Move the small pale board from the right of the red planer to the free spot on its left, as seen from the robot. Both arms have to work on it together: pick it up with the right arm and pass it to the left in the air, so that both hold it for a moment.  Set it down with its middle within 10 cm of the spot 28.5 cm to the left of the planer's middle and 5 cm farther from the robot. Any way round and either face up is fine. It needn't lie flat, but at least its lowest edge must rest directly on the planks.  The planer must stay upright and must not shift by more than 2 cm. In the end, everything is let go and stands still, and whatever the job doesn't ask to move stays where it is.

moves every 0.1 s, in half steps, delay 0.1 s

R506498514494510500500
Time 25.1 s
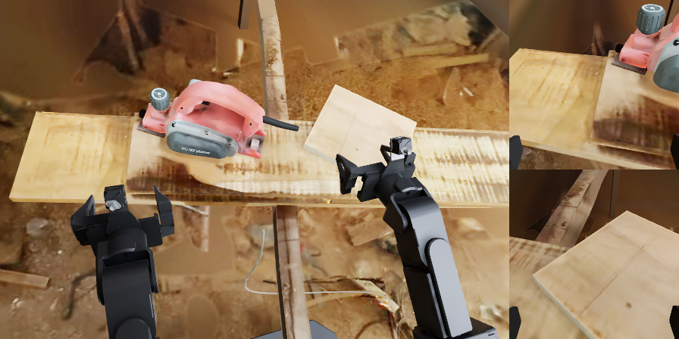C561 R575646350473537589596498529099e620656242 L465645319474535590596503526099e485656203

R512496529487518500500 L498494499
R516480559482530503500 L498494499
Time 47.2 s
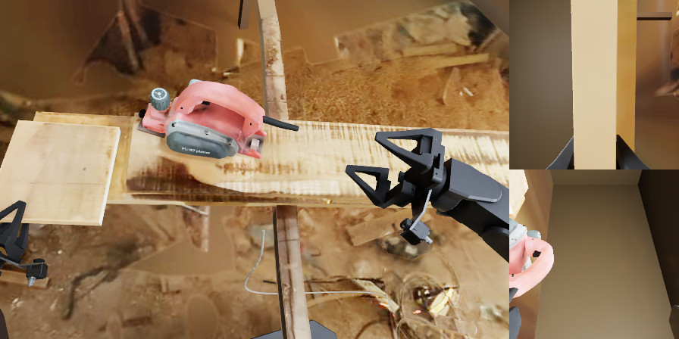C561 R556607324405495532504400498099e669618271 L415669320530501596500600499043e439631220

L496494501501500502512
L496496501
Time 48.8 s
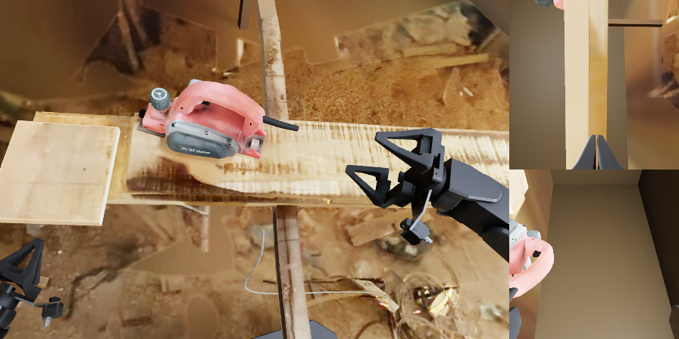C561 R556607324405495532504400498099e669618271 L425672304530502595501600497000e441632200

L488480498
L488480498
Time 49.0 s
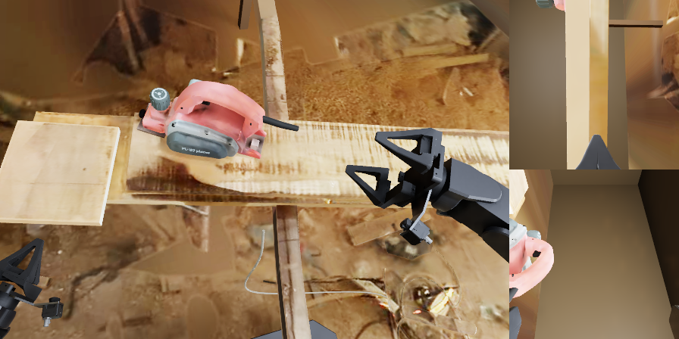C561 R556607324405495532504400498099e669618271 L425672304530502595501600497000e441632200

L488480498
L487480517
L485480535
L485476550
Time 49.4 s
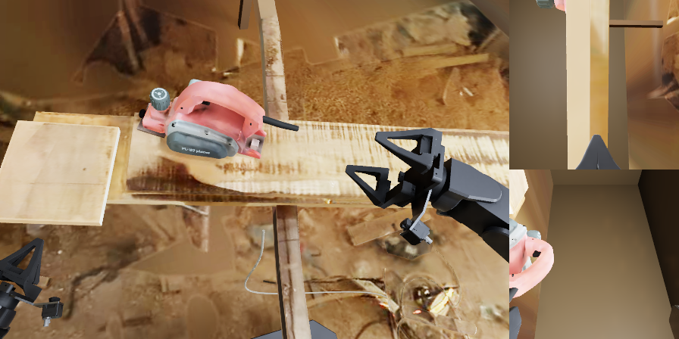C561 R556607324405495532504400498099e669618271 L424671306530501595500600498000e441632202

L489480551
L495492544
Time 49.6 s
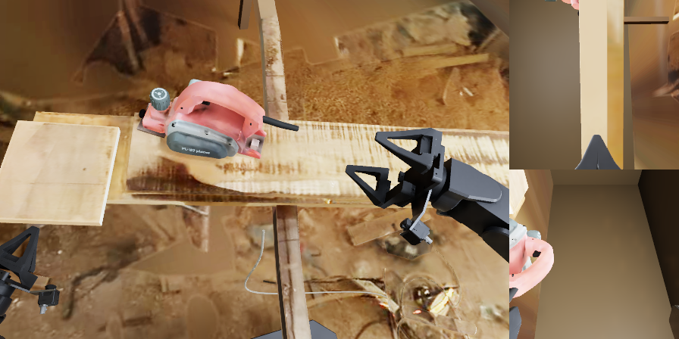C561 R556607324405495532504400498099e669618271 L423668311530500595499600500000e440632206

L496494543
L495490546
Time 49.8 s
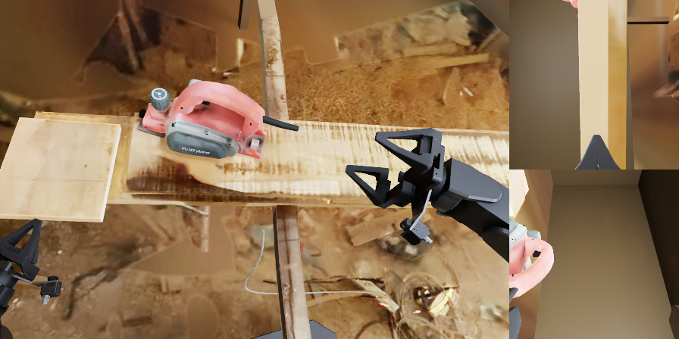C561 R556607324405495532504400498099e669618271 L423669314530501595500600499000e440632209

L495488546
L495488546
